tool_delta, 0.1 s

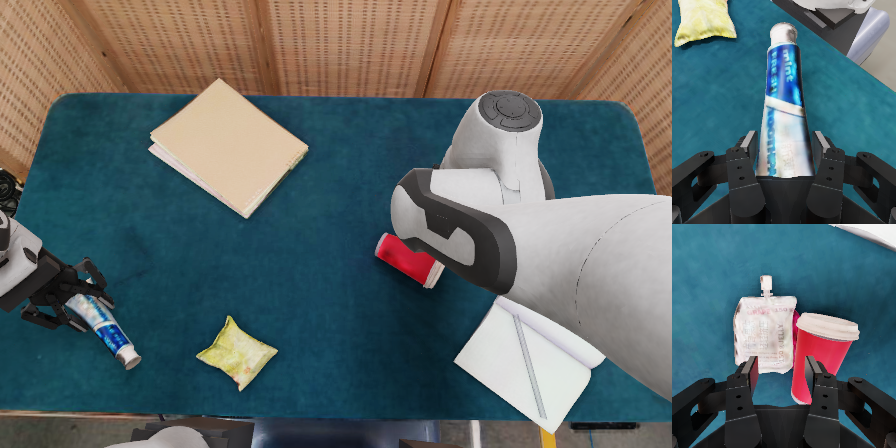R 190 731 300, -1 100 0, -34 0 -94, 42. L -446 798 147, 41 83 -38, -71 3 -70, 49. Camera 861, 0 93 37, 100 0 0

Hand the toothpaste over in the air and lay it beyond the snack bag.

R504489503500501497501 L490513500495502500460
